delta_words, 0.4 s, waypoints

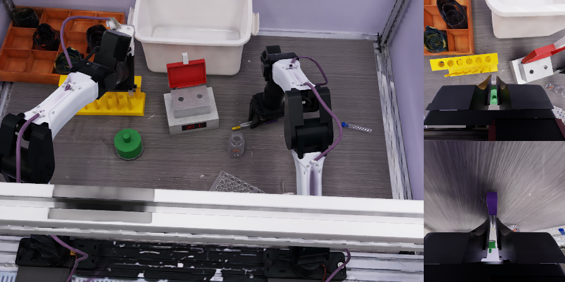R 129 1270 794, -7 100 -4, 28 -2 -96, 12. L -216 1117 829, 10 72 69, 99 -4 -11, 11. Camera 1284, 0 87 50, 100 0 0

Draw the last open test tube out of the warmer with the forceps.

R up 1 away 2 tipaway 0 close 12 L left 12 down 7 near 2 tipnear 1 ccw 2 tipleft 2 close 11
